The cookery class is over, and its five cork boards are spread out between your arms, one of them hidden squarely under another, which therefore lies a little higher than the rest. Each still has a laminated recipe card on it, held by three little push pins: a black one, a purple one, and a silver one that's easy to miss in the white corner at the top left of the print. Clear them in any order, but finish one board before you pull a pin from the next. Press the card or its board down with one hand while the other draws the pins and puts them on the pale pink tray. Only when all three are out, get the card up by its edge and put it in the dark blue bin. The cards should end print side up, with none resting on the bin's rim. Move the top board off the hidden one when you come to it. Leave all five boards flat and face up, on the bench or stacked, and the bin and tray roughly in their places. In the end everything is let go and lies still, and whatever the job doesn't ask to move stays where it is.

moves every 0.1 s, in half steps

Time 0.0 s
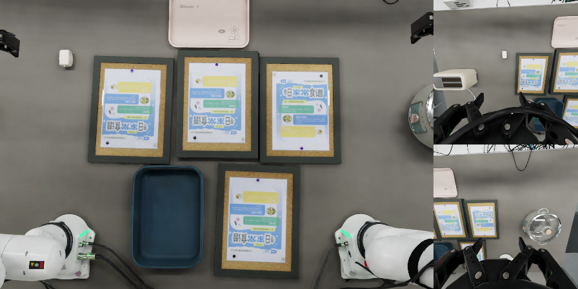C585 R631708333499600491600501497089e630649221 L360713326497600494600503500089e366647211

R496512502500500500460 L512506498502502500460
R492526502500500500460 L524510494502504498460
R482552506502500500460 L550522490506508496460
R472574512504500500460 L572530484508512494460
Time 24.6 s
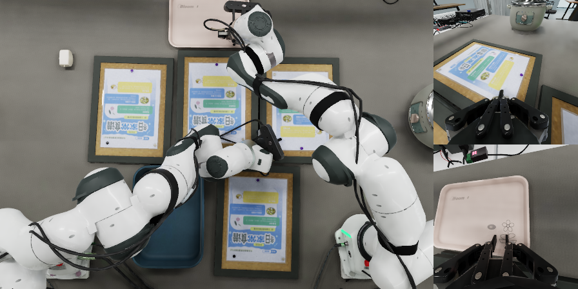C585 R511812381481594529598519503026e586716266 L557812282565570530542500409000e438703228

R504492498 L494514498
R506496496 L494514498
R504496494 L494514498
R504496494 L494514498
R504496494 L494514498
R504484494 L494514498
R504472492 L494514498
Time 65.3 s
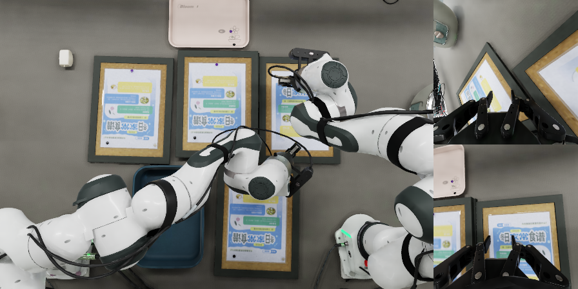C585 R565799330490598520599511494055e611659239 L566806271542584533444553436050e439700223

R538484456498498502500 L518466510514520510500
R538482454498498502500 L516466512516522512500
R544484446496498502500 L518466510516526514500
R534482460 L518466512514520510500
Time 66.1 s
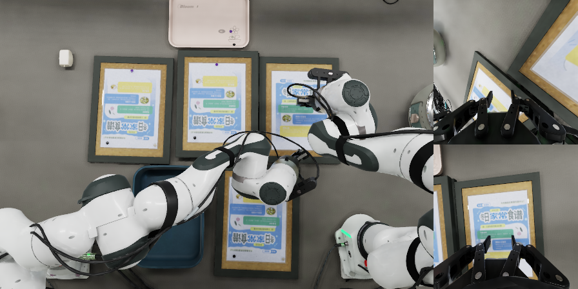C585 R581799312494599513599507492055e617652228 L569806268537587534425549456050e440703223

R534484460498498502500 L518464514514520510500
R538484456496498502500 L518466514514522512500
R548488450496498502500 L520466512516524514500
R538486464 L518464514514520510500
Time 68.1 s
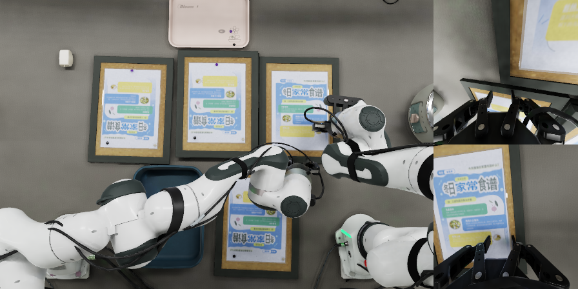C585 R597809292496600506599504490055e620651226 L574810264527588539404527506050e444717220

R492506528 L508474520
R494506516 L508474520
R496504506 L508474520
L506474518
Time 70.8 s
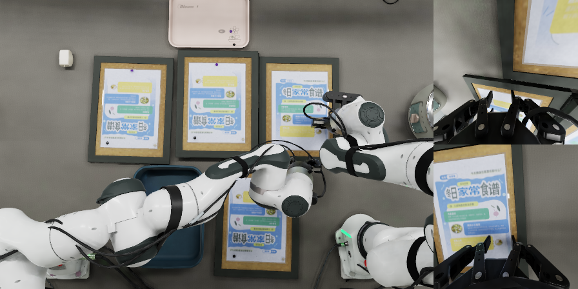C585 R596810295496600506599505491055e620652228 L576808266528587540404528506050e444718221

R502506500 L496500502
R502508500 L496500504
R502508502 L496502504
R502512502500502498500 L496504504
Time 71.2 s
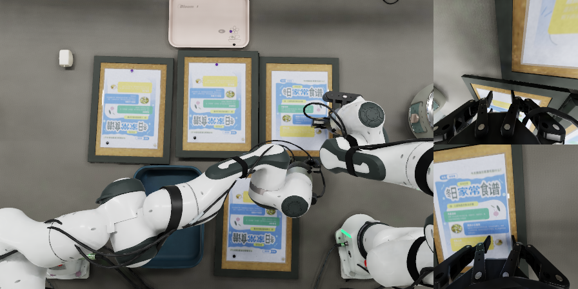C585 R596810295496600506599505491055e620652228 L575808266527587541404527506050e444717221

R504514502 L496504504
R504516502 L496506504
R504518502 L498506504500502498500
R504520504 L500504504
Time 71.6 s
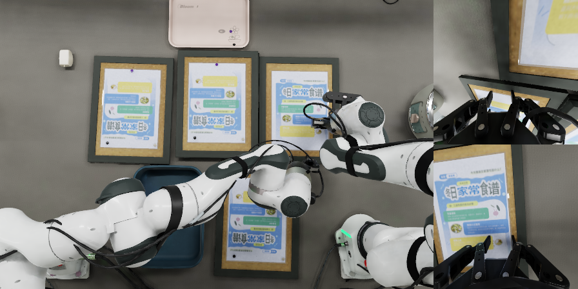C585 R596810295496600506599505491055e620652228 L574809266526587541404526505050e444717221

R504522504 L502504504
R504522506 L504504504
R504524506 L506504502
R504526506 L506504502
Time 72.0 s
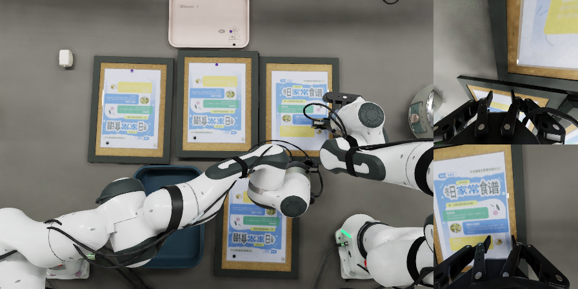C585 R596810294496600506599505491055e620652228 L573810266526587541404526505050e444717221

R504526508 L506506502
R504526508 L508506504
R504526508 L508506504
R504524510 L508504504
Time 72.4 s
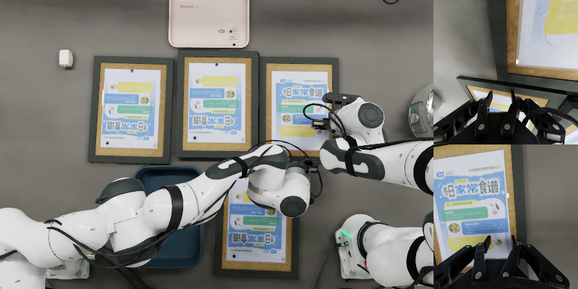C585 R596811294496600506599505491055e619652229 L573810266526587541404526505050e444717221

R502524510 L508506504
R502522510 L508506504
R502522510 L508506504
R502520510 L506506502
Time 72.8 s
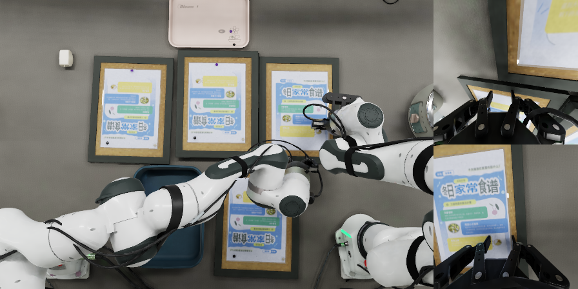C585 R596812294496600506599505491055e619653229 L573810266527587541404527506050e444717221

R502520510 L504506502
R502520508 L502506500
R502514508 L502506500
R500508508 L500506500
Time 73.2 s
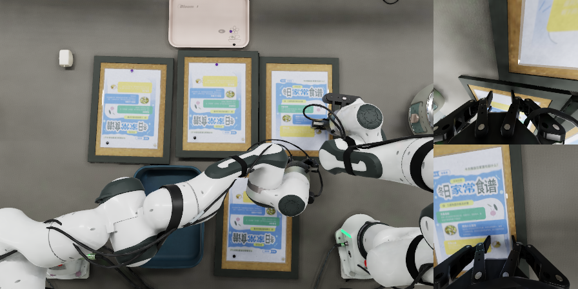C585 R597814294496600506599505490055e619653231 L574810267528587541404528506050e444717221

R498506508 L500506500
R498506506 L500506500
R500504504 L500506500
R500504502 L500506500
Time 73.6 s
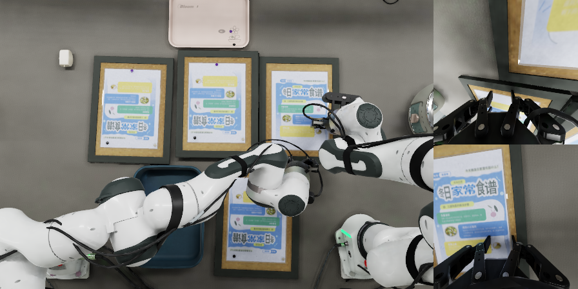C585 R597814295496600507599505490055e618654232 L574810267528587541404528506050e444717221

R500506500 L500506500
R500504500 L500506500
R500504500 L500506500
R500504500 L500506500
R500504500 L500506500
R500504500 L500506500
R500504500 L500506500
R500504500 L500506500
R498504500 L500510500
R498506500 L500512500
R496506500 L500514500
R494506500 L500518500
R490506500 L500520500
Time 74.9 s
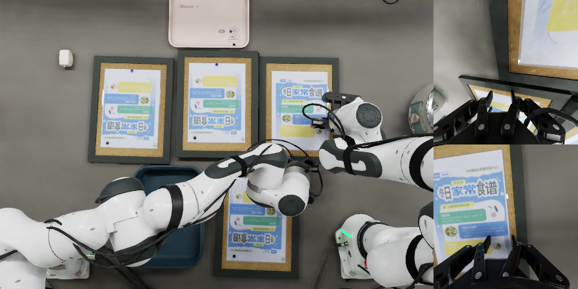C585 R597814295496600507599504490055e618654232 L574810267528587541404528507050e444717221

R490506500 L500524500
R488506502 L500526498
R488506502 L500530498
R488506502 L500530498
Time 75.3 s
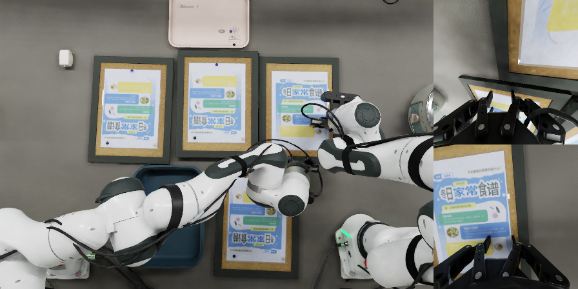C585 R596814296496600507599504490055e618654232 L574810267528587541404528507050e444717221

R500500500 L500500500
hold
hold
hold
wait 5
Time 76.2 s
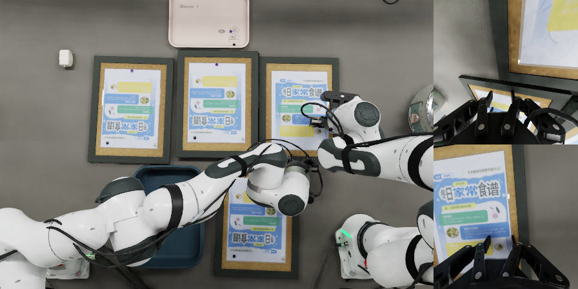C585 R596814296496600507599504490055e618654232 L574810267528587541404528507050e444717221

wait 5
R500500498 L500506500
R500500500 L500512500
R498500500 L500516500
R498500502 L500518500
R496500502 L500522500
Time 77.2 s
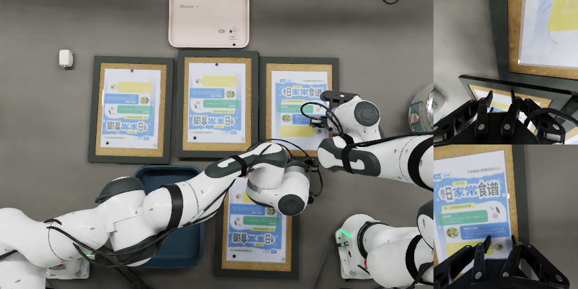C585 R596814296497600506599504490055e618654232 L574810267528587541404528506050e444717222

R494500504 L500524500
R492500506 L500528500
R492500506 L500530500
R490500508 L500532498
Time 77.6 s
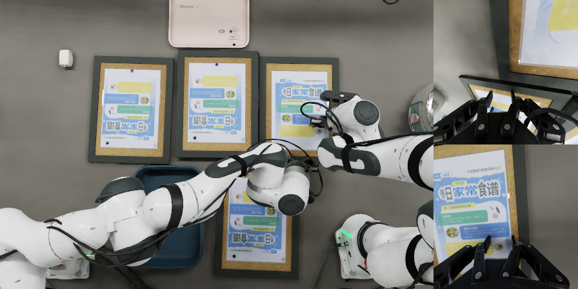C585 R595814296497600506599504490055e618654232 L574810267528587541404528506050e444717222

R488502510504500502500 L498532498
R486502512 L498532498
R484502512 L498532498
R482502514 L498532498
R480502514 L498532498
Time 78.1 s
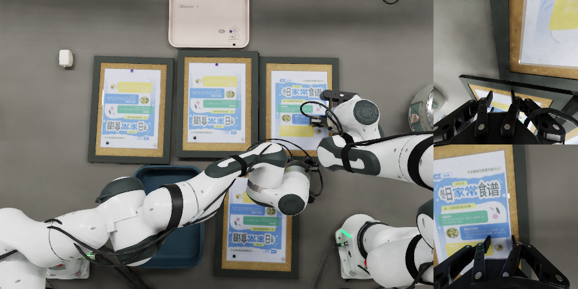C585 R595814297497600506599504490055e618654232 L574810267529587541404529506050e444717222

R478502514 L498532498
R478502514 L496532498
R476502512 L496532496
R476502512 L496532496
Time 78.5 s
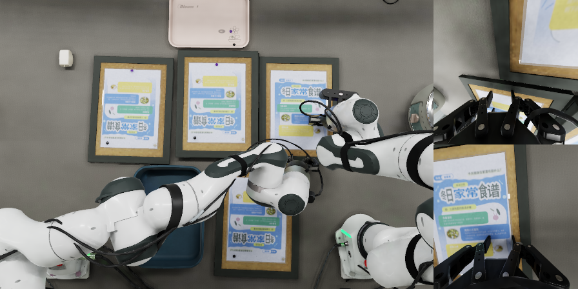C585 R595814298496600506599504491055e617654233 L574810267529587541404529506050e444717222

R476504512 L496532496
R476504512 L496532496
R476504512 L496532496
R476504510 L496532496
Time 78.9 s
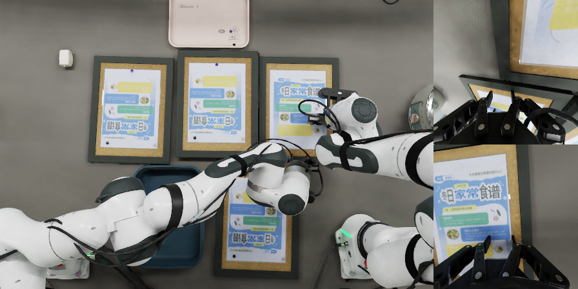C585 R594814299496600507600504491055e617655233 L574810267529587541404529506050e444717222

R476504510 L496532496
R476504510 L496532496
R476504510 L496532496
R476504508 L496532496
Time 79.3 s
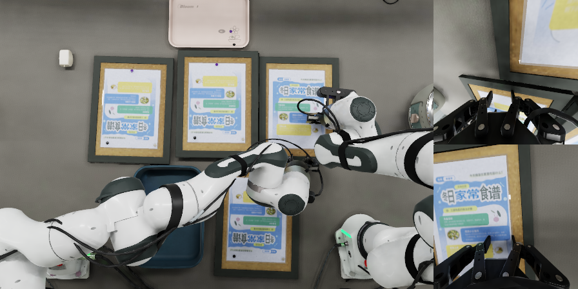C585 R593814300496600507600504491055e617655234 L574810267529587541404529506050e444717222

R476504508 L496532496
R500500500500500500500 L500500500
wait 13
L500506500
R498500502 L500512500
L500516500
R498500502 L500518500
R496502504 L500522500
R496502504 L500524500
R494502506 L500528500
R492502508 L498530498
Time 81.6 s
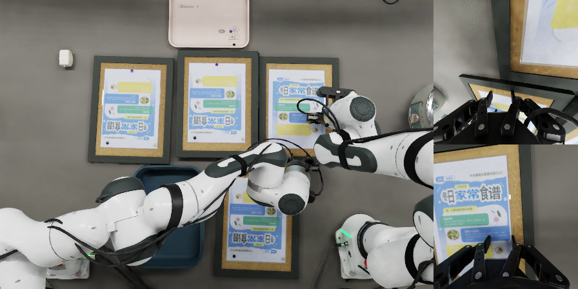C585 R593814300496600507600504491055e617655234 L575810267529587541404529506050e444718222

R490502510 L498532498
R488502510 L496532498
R488504512 L496532496
R486504514 L496532496
R484504514500502500500 L496532496
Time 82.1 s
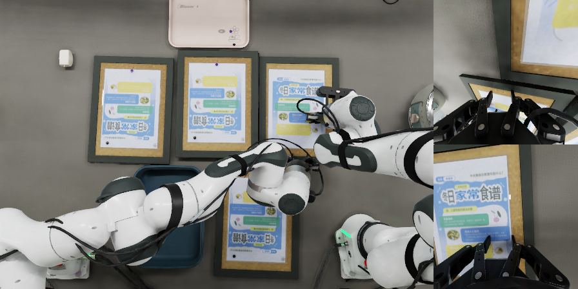C585 R592814300496600507600504492055e617655234 L575810268529587541405529506050e444718222

R484504516 L496532496
R482504516 L496532496
R480504514 L496532496
R480504514 L496532496
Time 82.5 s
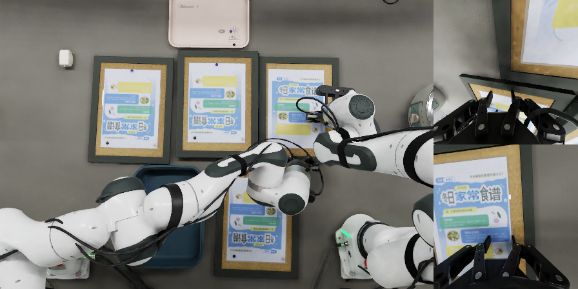C585 R592814301496600506600504492055e616655234 L575810268529586541405529506050e444718222

R500500500 L500500500500500500500
R500500500500500500500
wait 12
R498502500 L500506500
R496504500500504502500 L500512500
R494504500 L500518500
R492504500 L500524500
R488504500 L500528500
R486504500 L500532500
R484504500 L500532500
R482504500 L500532500
R482502500 L498532498
R480500500 L498532498
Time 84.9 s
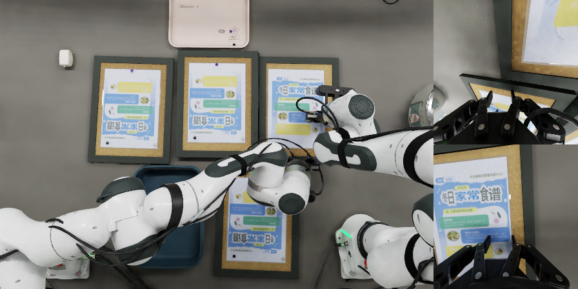C585 R592814301496600506600504491055e616655234 L575810268529586541405530506050e444719222

R480496500 L498532498
R478492500 L498532498
R476488500 L498532498
R476482500 L498532498
R474476500498502502500 L498532498
R472470500 L498532498
R470462500494502506500 L498532498
R472456502492502508500 L498532498
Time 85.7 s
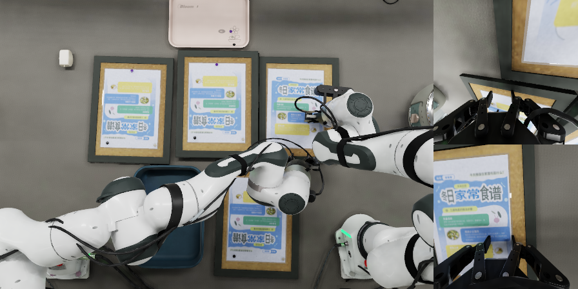C585 R591813300497600504600504491055e617655234 L575810268529586541405530506050e444719222

R472450504488502514500 L498532498
R476444506486500518500 L498532498
R478444508484498522500 L498532498
R480446508484498522500 L498532498
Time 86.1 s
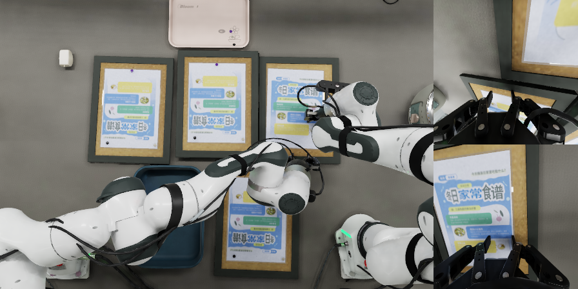C585 R590810300490599494599509490055e619655234 L575810268529586541405530506050e444719222

R478448506484498524500 L496532498
R474450504484496526500 L496532498
R472452504484496526500 L496532498
R470454506486494526500 L496532498
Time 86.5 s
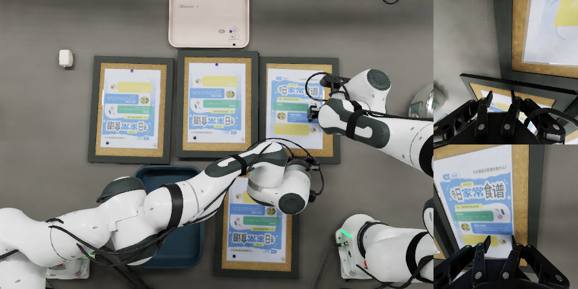C585 R590807300481597484598518490055e621654234 L575810268529586541405530506050e444719222

R470456506488490526500 L496532498
R468458506490486528500 L496532498
R466460506492482528500 L496532498
R466462506494480528500 L496532498
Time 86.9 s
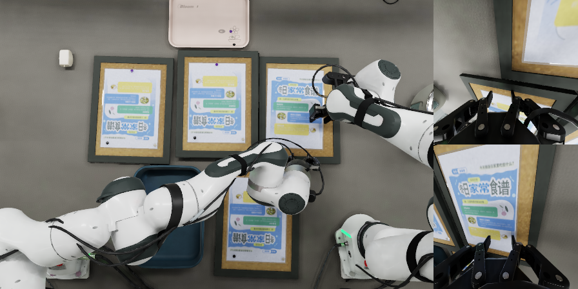C585 R589803299473593476596527496055e623655235 L575810268529586541405530506050e444719222

R466464508498478526500 L496532498
R466466508500478526500 L496532498
R466464508500480528500 L496532498
R466462508500482528500 L496532498
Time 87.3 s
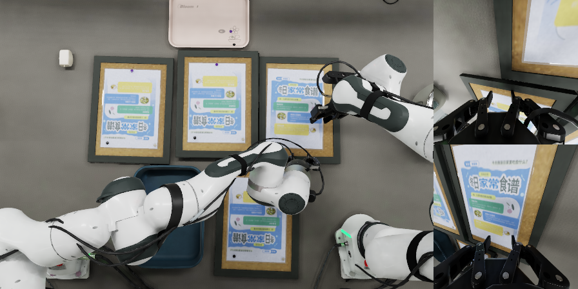C585 R588800298467590470593536506055e625655235 L575810268529586541405530506050e444719222

R466458510502484528500 L496532498
R464454512502488528500 L496532498
R462446512504496528500 L496532498
R460438514506502528500 L496532498
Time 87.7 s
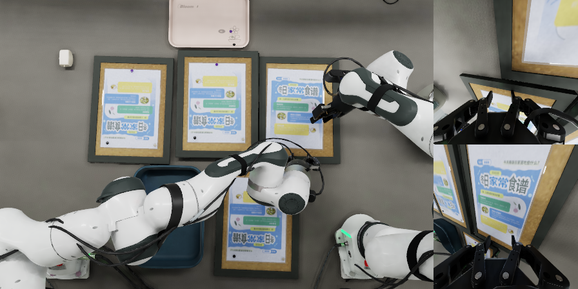C585 R587797298460586468589545510055e626654235 L575810268529586541405530506050e444719222

R456428514512508526500 L496532498
R454418512516514524500 L496532498
R450408508520518520500 L496532498
R450406500522522518500 L496532498
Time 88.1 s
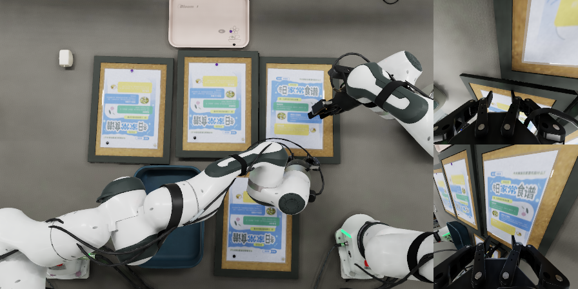C585 R582790300449582474584554506055e627653231 L575810268529586541405530506050e444719222

R460422494520518512500 L496532498
R464432494522518508500 L496532498
R464440494522520506500 L496532498
R464446498520520506500 L496532498
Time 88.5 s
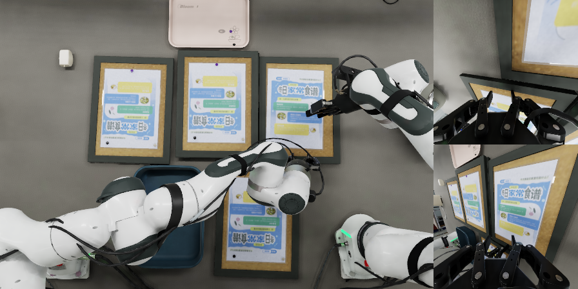C585 R578783300445582484583556502055e626649222 L575810268529586541405530506050e444719222

R464452496520516504500 L496532498
R466456498518514502500 L496532498
R466458498516512502500 L496532498
R468460500516512502500 L496532498
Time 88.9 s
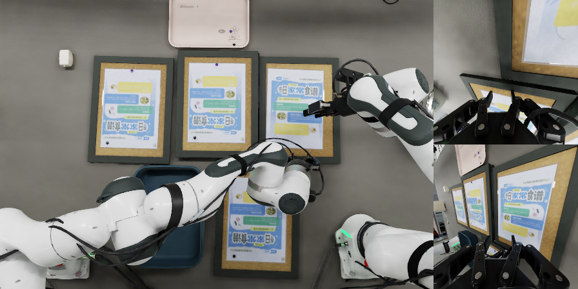C585 R575781300444582492583556501055e625648217 L575810268529586541405530506050e444719222

R468462500514512502500 L496532498
R468464500512512502500 L496532498
R470466498510510502500 L496532498
R474468498510510502500 L496532498
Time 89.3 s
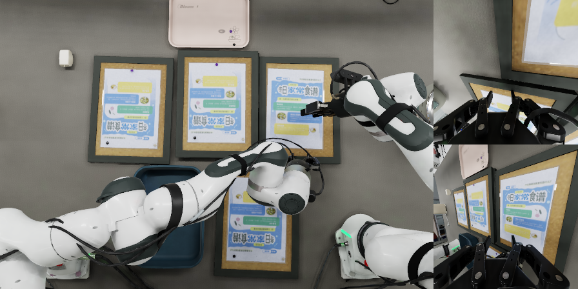C585 R573780301444583496583556500055e624647214 L575810268529586541405530506050e444719222

R480468498508508504500 L496532498
R482470498508508504500 L496532498
R484470498506506504500 L496532498
R484470498506506502500 L496532498
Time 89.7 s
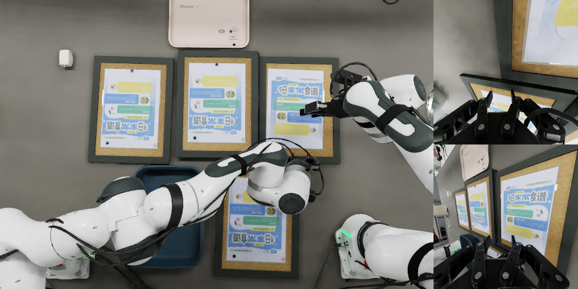C585 R572779301443582497582557499055e624647213 L575810268529586541405530506050e444719222

R486472498506504502500 L496532498
R490478498506502500500 L496532498
R496488496 L496532498
L496532498
